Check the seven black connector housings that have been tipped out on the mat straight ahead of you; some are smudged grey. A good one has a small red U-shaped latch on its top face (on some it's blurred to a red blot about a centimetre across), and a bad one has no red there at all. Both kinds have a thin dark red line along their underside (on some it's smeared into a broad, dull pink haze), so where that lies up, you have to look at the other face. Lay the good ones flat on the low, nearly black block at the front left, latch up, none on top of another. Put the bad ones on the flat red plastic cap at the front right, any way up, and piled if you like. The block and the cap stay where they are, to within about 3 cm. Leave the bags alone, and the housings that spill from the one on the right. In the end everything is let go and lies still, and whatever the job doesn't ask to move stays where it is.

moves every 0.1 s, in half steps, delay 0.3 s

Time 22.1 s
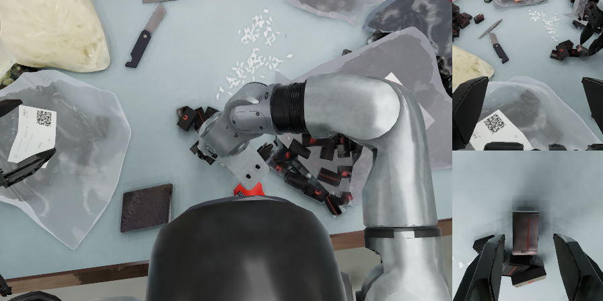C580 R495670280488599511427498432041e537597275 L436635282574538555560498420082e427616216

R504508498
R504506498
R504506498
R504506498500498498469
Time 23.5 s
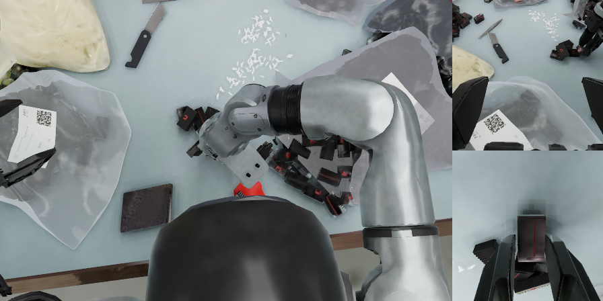C580 R495671281488599512427499431023e537598275 L436635282574538555560498420082e427616216

R493448495497498506490
R489444495494494513490
R487444492492492519490
R481450490489488529490
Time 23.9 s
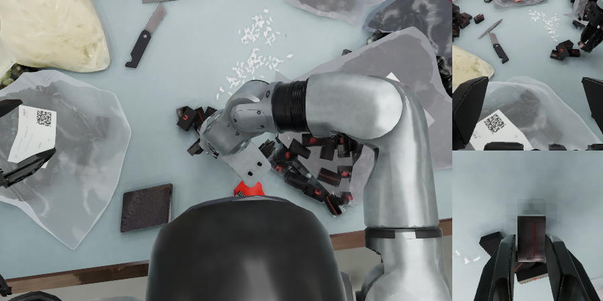C580 R496666281488599512427499431023e538595275 L436635282574538555560498420082e427616216

R477454489490484535490
R475456491490482539490
R475458489489480541490
R473458489489480541490e541512495
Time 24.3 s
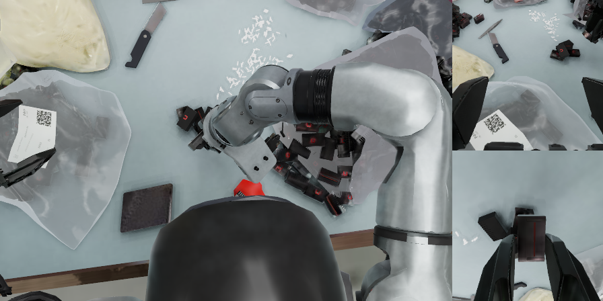C580 R495659281476597506431488429023e543591275 L436635282574538555560498420082e427616216

R473456491489480541490
R473454493491480541490
R474452495491482541490
R478458496492484537490
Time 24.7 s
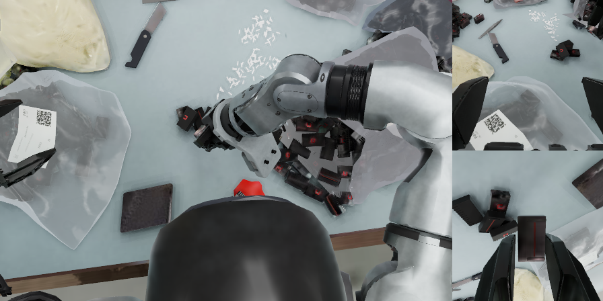C580 R491654279454589496443467425023e551592274 L436635282574538555560498420082e427616216

R478460496494486536490
R484468498497490526490
R488474503498494518490
R490480501499496510490
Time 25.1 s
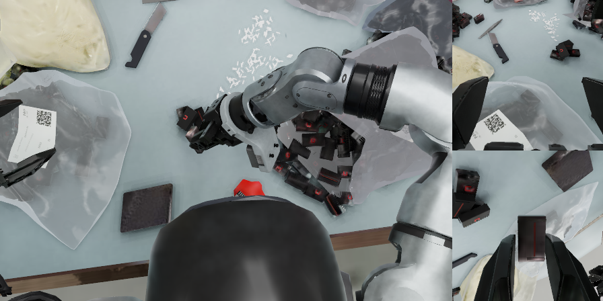C580 R488649277437576485459451423022e555594273 L436635282574538555560498420082e427616216

R492486503499500506490
R494490503
R494490503
R494490501
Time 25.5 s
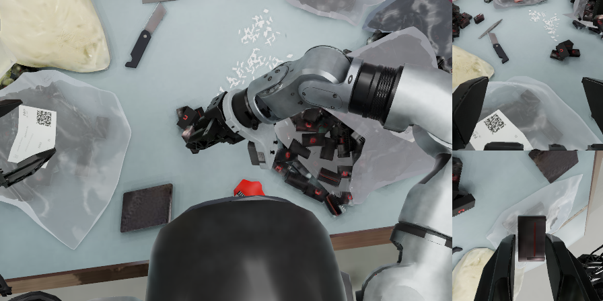C580 R487646277432570481467447422022e556595273 L436635282574538555560498420082e427616216

R494490501
R494492499
R496494500
R498496500
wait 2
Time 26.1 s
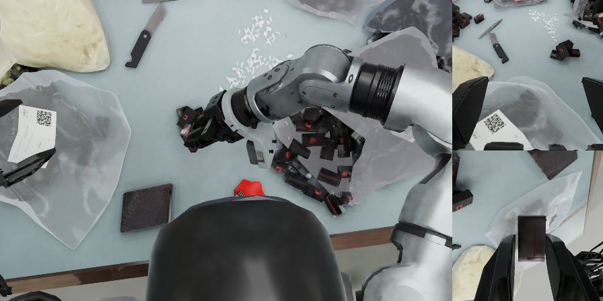C580 R486645278430569481467446423022e556595273 L436635282574538555560498420082e427616216

hold
R500498500500500504490 L508500499502502498500
R502498500495500506490 L514500498504506498500
R502496498493500511490 L527500497508510497500
R504496498490500513490 L532502498513514493500
R504494502490502515490 L536502498513516493500
R502494502492500513490 L528502497509514495500e500498500
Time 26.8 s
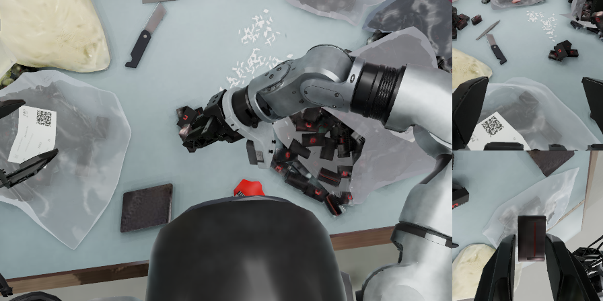C580 R486645277428566479469443424022e557596272 L437635281576537553558500418082e427617216

R502496502492500513490 L529502495509514495500e498494500
R502496500490500513490 L533500496511516493500
R504496500490502515490 L536502498513516491500
R504494500490502515490 L539502496513516491500
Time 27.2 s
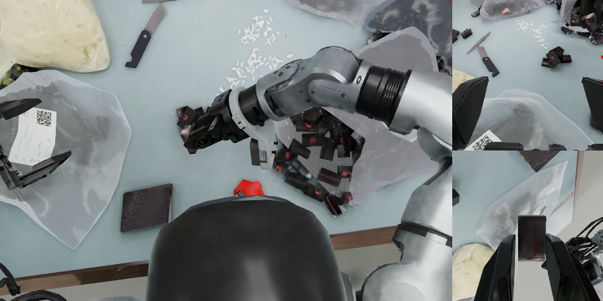C580 R486644277423559476474436428022e559598272 L443635281581533548550503413082e428619216

R504494500492500513490 L533502496509514493500
R502494500490500513490 L533502494509514495500e502502504
R504494500490500515490 L535502496511516495500e501502506
R504494500488500517490 L539500494513518493500
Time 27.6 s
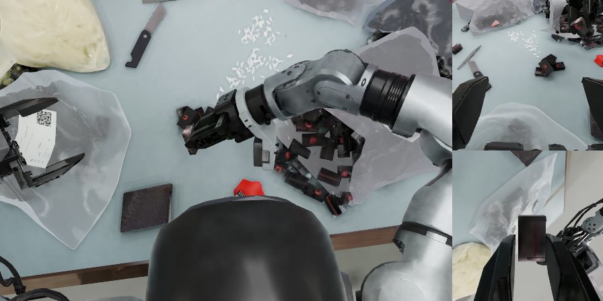C580 R486643276418550473479429432022e560600271 L448635281586525544543508410082e428620217

R504494500490500517490 L539500496513516491500
R502496500490500513490 L533502496511514493500
R502496498490500513490 L533502496511516493500
R502494498490500515490 L535504496511516495500
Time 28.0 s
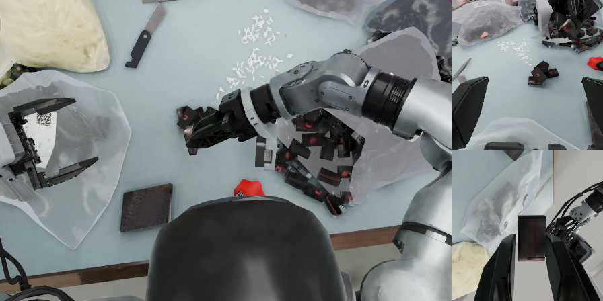C580 R487642276414540470486423437022e561602270 L454635280590521537535513407082e429621218

R502494498488500515490 L537506494511518495500e503506512
R502494498488500515490 L537506492511518495500e503502512
R502496498490500513490 L533502494509516495500
R502494498490500515490 L533502496509514493500
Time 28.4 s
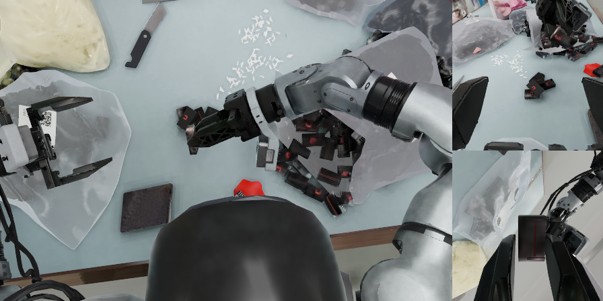C580 R487641276410531468492419442022e562604270 L460635279594516530527518405082e430624220

R502494496488500517490 L535502496509514491500
R502494496488500517490 L537502494511516491500
R504494496488500517490 L537504494511518495500
R502494498490500513490 L531504495508514497500e502502516
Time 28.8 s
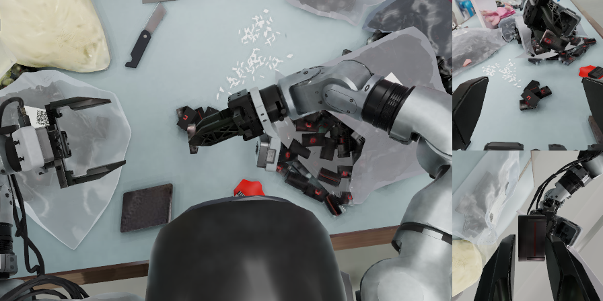C580 R487640276408522467498415447022e562606269 L464635279596512524521522405082e430624222

R502496498491500511490 L527504495508512497486e500498516
R502496498493500509490 L525502495507512495486
R502496496491500509490 L526498499509512493491
R500496496493500509490 L524500499507512495500
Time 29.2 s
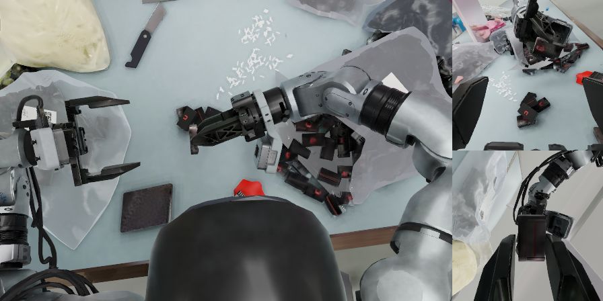C580 R487639276407512466506412453022e562609269 L470635278599508514511528405076e432627225

R500496496493500509490 L523502497507510495500
R500498498493500507490 L521504496504510496500
R502498498493500507490 L521504496504508496500e501496512
R502498498495500506490 L519502496504508498490e496490514
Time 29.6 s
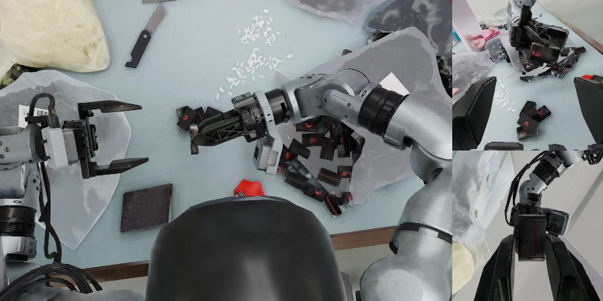C580 R488638276406506466510411456022e562610268 L473635278599505509508532405068e432627227

L516500498504506496490
R500500496496500504490 L516498500505506494494
L514498500505506494500
R500500496 L514498500504506496500
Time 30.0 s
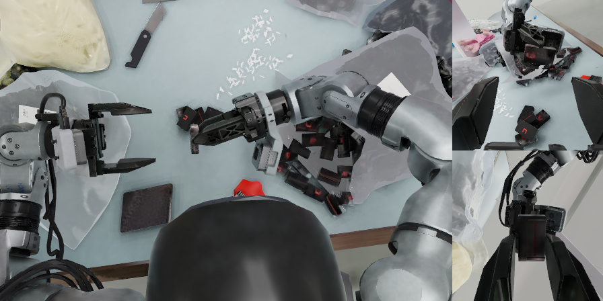C580 R488638276406502466513410458022e562611268 L477636277600504504503534406059e433627229

L514498498504506496500
R500498498498500502490 L516500498504506496500
L516502498504508496500e500494514
R500500498498498504490 L514502498504506498500e498488514
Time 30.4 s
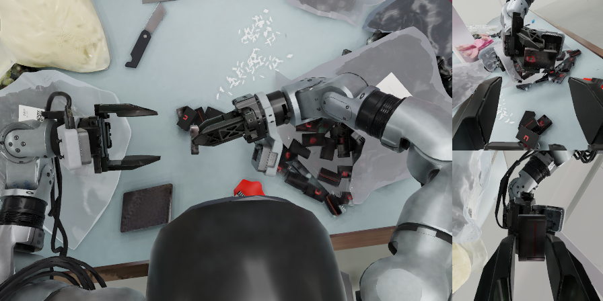C580 R488638275406501467514410459022e562612268 L478635277600502502501537407058e433628231

L512500497502506498500
L512498497502504496500
R502504500 L514496500503506494500
L512496501503504494500
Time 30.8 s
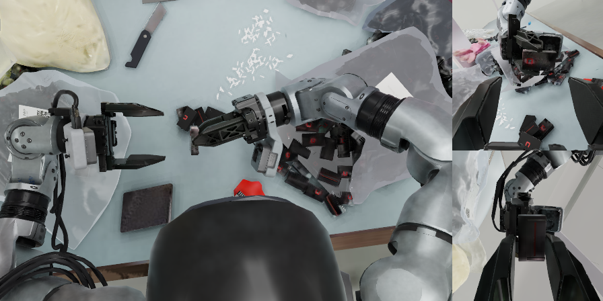C580 R488637275406498466516410460022e561612268 L480636276600502499498539408058e433627233

L508498501
L504498500
L504496500
L506496499
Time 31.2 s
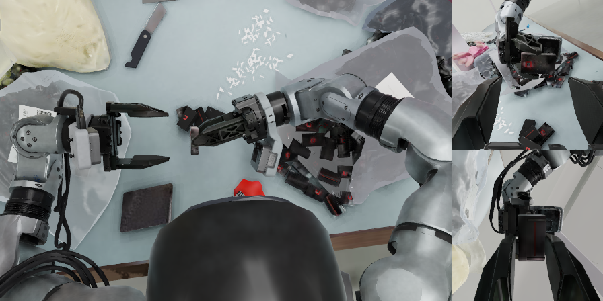C580 R488637275406498466516410460022e561612268 L481636276600501497497540408058e434627233

L506496501
L504496500
hold
hold
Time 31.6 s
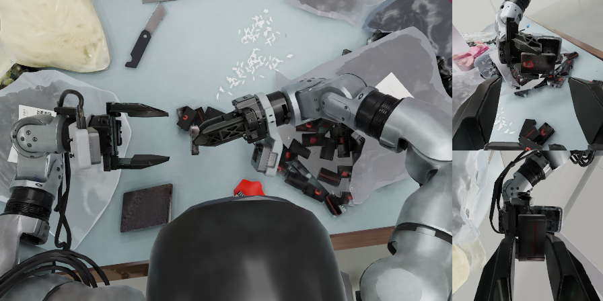C580 R488637275406498466516410460022e561612268 L481636276600501497497540408058e434628233

hold
L504502498
L508502497
L514504498
L517508496498500500500
L517512494
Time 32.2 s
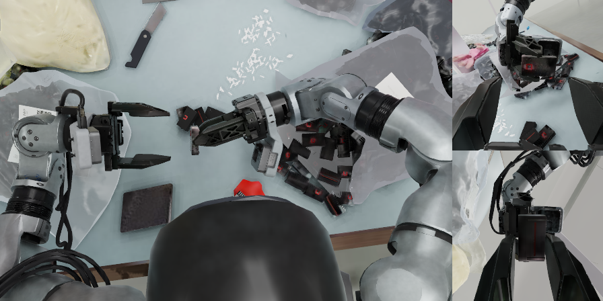C580 R488637275406498466516410460022e561612268 L482635276600499497497540409058e434628234

L515510494498500500500
L515508496500500500494
L512506497500500500494e497492506
L512508497e495490507
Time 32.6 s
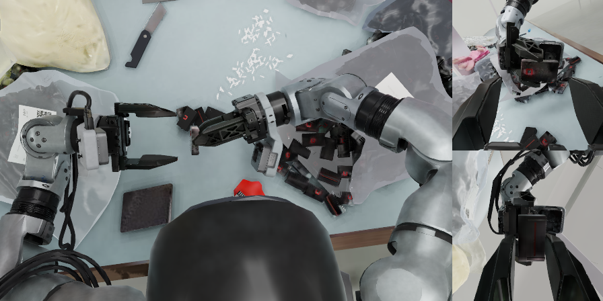C580 R488637275406498466516410460022e561612268 L485635276600498497498540408058e434628234

L511508495
L510504497
L510502499498500500500
L508504499
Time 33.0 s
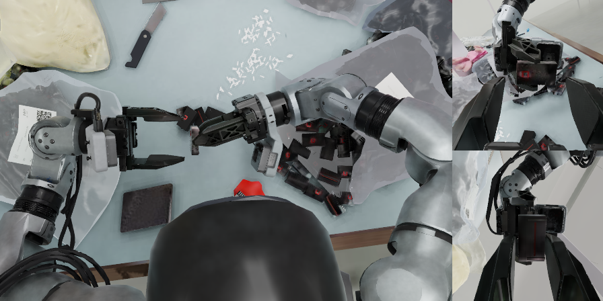C580 R488637275406498466516410460022e561612268 L487636276600498496498540408052e434628234

L508506499
L510504497
L512504497
L512504497
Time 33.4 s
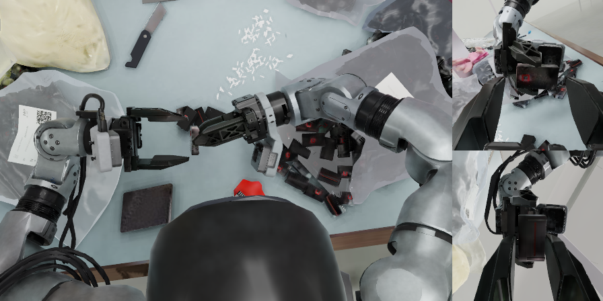C580 R488637275406498466516410460022e561612268 L488636276600496497499539408052e434628234

L512504499
L510504499
L506504499
L504504498
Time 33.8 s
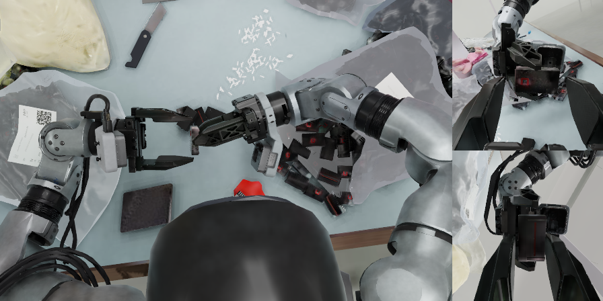C580 R488637275406498466516410460022e561612268 L490636275600496497499539408052e434628234

L502504498500500500473
L502504498500500500473
L502504498500500502484e498494504
L500504500500500502489e497492506
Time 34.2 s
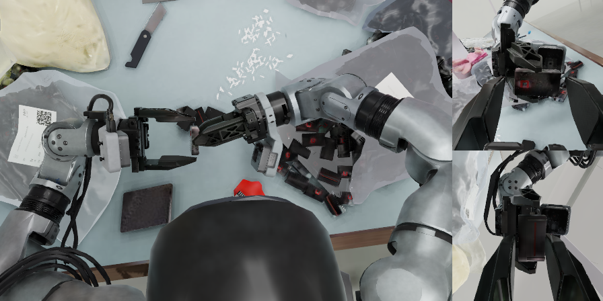C580 R488637275406498466516410460022e561612268 L491636275600496497499539408041e434628234

L500502498500500502489
L500502498500500500489
R498496500
R498496500
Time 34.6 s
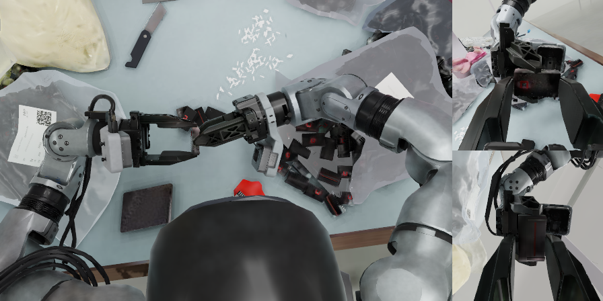C580 R488638275406499466515409460022e561612268 L491637275600497497498540408037e434627235

R498496500
hold
hold
hold
hold
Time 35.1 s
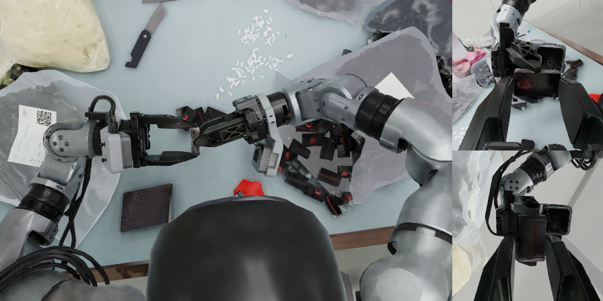C580 R488638275406499466515409460022e561612268 L491637275600497497499540408037e434627235

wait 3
R500498502500500500514
R500498502500500500512
R500500500500500500509
R504508498
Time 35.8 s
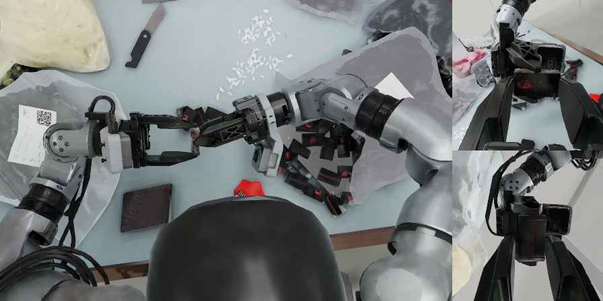C580 R488638275406499466515409461024e561612268 L491637275600497497498540408037e434627235

R504508498
R504508500
R504508500
R502506500
R508506503
R511504505
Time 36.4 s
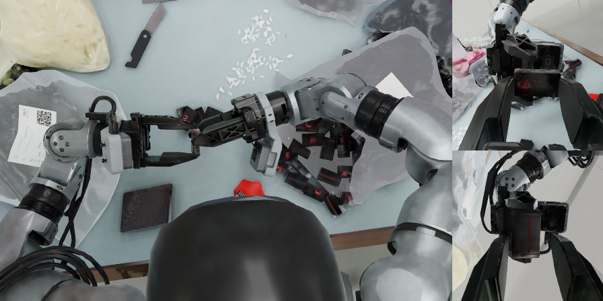C580 R488637275406498466517410461034e561612268 L491637275600498497498539408037e434627235

R521504508502500496500 L494500501
R527504511505500494500 L490500501
R523510513510500485500 L482502498502504504490
R517512514515502478500 L475502493505506507490
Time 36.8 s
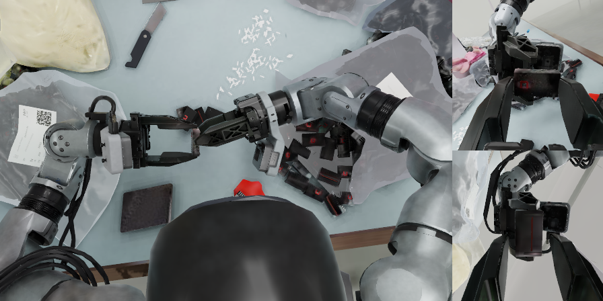C580 R489637276406499466516410460034e562611268 L491637275600498497498540408037e434627235

R505516511518502470500 L471508489508510515490
R495516506518500468500 L472510485512512521490
R492512503515500476500 L479510488510510519490
R492514503515500474505 L480514484511514523490
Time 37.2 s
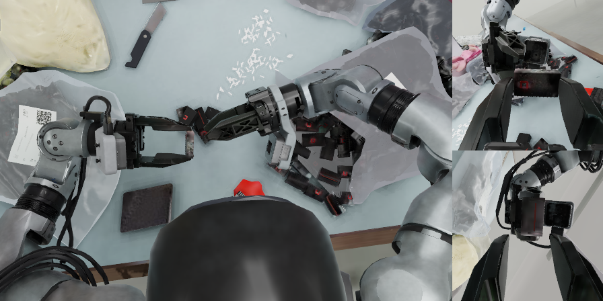C580 R493639279406512468504412453034e564608268 L488638274600502493493541409037e434626235

R493516505518502470505 L480518480515518526490
R493512505515500476500 L482516482513514524490
R493512505513502475500 L482518480513514526490e489470507
R491514507515502472500 L480518478515516528490e487464507
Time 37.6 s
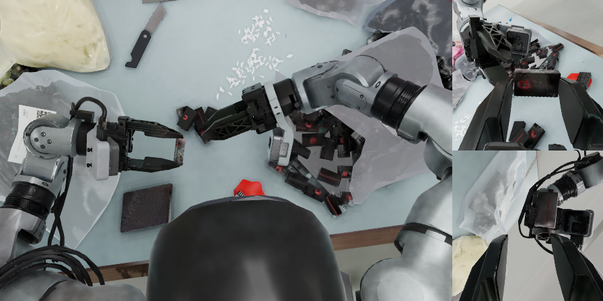C580 R492642279410532470489418444038e563604269 L484640271598515486480545413037e432623235

R490510503513500475500 L484518478511516525490
R492512503515500474500 L487522476509516523490
R491514505517502472500 L483520476511518527490
R491510505515502476500 L482518480511516525490
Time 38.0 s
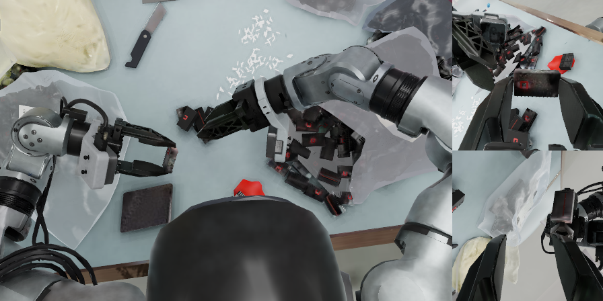C580 R491644281416548474476426437038e562600270 L481643268593531479466548420037e430619236

R491510505513502475506 L482518478511516525490
R491512507515502472506 L480520478513518528490
R491510505515500476500 L480516480511514525490e492468501
R493512505515502474500 L482516482513516526490e494466501
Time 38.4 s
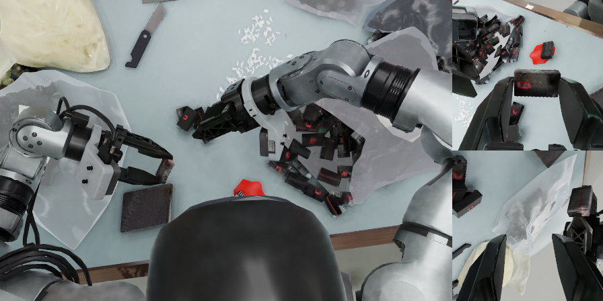C580 R490646282425563480465437431040e559597272 L479646265585545474452548426037e429615236

R493512507515502472500 L479522475511516527490
R491510505513502475500 L485522476507514523490
R493512507515502474500 L482520478509514525490
R494512513517504472500 L480518480513516528490
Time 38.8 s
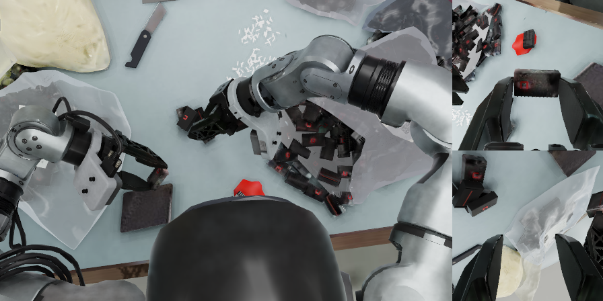C580 R488648283437576487456451425044e554594273 L476648261574560470438545436037e428611236

R495510509515502476500 L480516484511514525490
R497510512515504474506 L480516484513516526490
R496512514517504472506 L480516484513516528490
R495508511515504476500e462498502 L482514484513514524490
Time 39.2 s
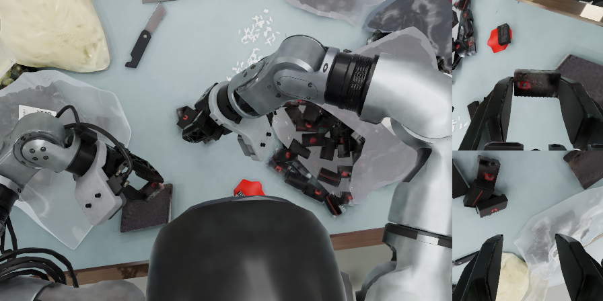C580 R487650283450586494450466421044e548592274 L473652257562572468426539445037e427608234

R496510514517506474500 L482514484513514526490
R494508515519504474500 L480516484513514526490
R491506511517502476500 L480516484511514525490
R498508516515504476500 L481516486511512523490
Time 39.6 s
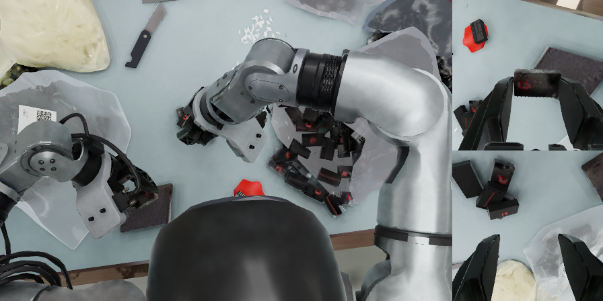C580 R487653285465593503444482419049e540591275 L470654255548582469417532455037e427605233

R498506516515506478500 L481514486510512521490
R498506514515506478500 L481514486510512521490
R500504514512504483500 L485512488508508517490
R501504512510504485506 L487512488508508517490
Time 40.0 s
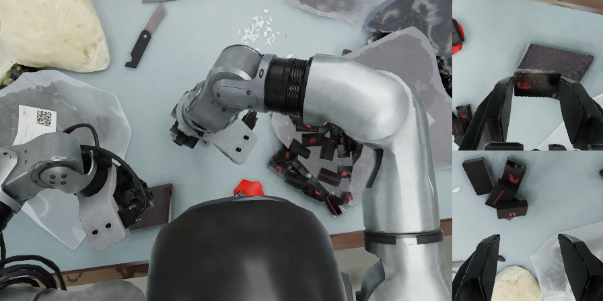C580 R485654285478597512444497418049e533590274 L467657252534590472409523464037e426603231

R500502514510504487506 L487510488506508517490
R499502512510504487500 L487510488506508515490
R501502512509504489500 L485510488504506515490
R501502512509502491500 L485510490504506515490
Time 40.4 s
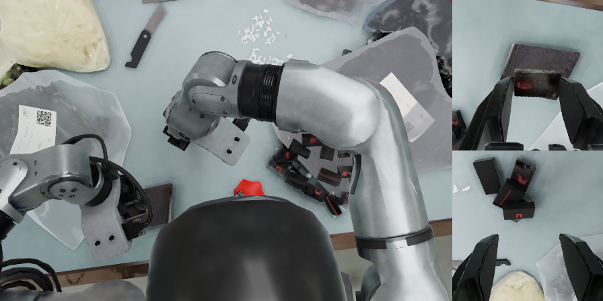C580 R485655286487598517443507418054e527590273 L465658250523594475406516471037e426602230

R501500510507502493500 L491510493505504511490
R501498510507502493500 L489510491503504510490
R503498510505504494500 L489510491503502510490
R503498510505502494500 L491510493503504510490
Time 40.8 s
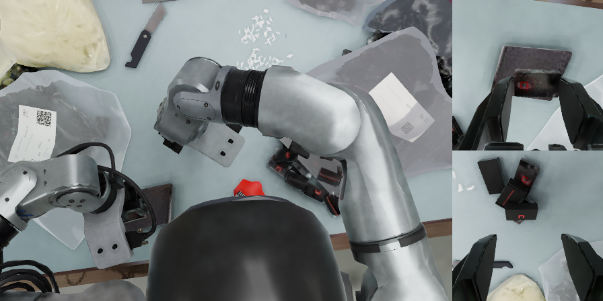C580 R484656287493597521444513419055e524590272 L464660249516596477404510475037e426601229

R501498510504502496500 L489510493503504510490
R501498510504502496500 L491512491501504508490
R501500508504502496500 L491512489501504508490
R502500504 L491510491499502508490
